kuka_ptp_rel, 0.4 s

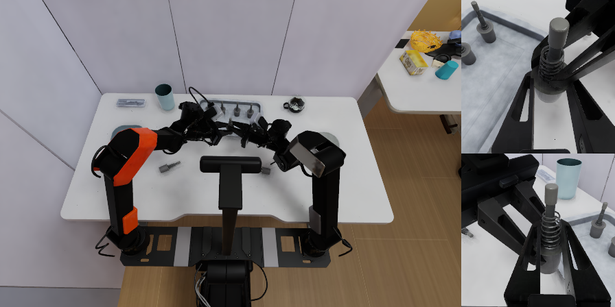R joints 29 117 -39 -81 36 -3, 364 -18 153, 43 90 1, 90 -43 0, 17. L joints -36 108 -63 -22 -26 15, 362 -13 133, 38 -82 -44, -91 -42 0, 25. Camera -163 -8 873, 49 -1 -87, 1 -100 2

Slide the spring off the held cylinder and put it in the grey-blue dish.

R: PTP_REL {A1 0.24, A2 -6.19, A3 -4.94, A4 11.95, A5 -0.23, A6 -0.05}
R: GRIP(6.7)
L: PTP_REL {A1 0.13, A2 0.02, A3 0.05, A4 -0.16, A5 -0.38, A6 0.06}
L: GRIP(13.8)
